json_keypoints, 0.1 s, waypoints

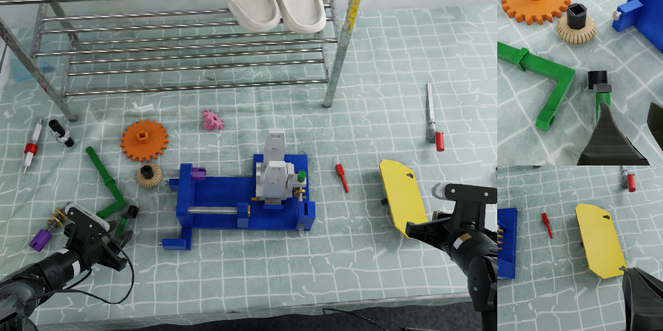R 201 -333 210, 60 -13 -79, -18 -98 3, 0. L 255 263 51, 60 -43 -67, -57 -82 2, 37. Camera -8 -1 899, 43 -1 -90, -5 -100 -1
{"right": {"points": [129.0, -317.6, 305.0, 203.0, -323.4, 210.1, 199.5, -343.1, 210.7]}, "left": {"points": [183.1, 314.5, 131.8, 238.9, 239.3, 51.6, 271.5, 285.8, 50.7]}}

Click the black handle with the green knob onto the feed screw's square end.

{"right": {"points": [129.3, -319.4, 305.6, 202.5, -323.6, 210.1, 199.2, -343.3, 210.5]}, "left": {"points": [205.6, 309.0, 121.0, 268.5, 237.8, 42.3, 298.1, 287.3, 42.3]}}
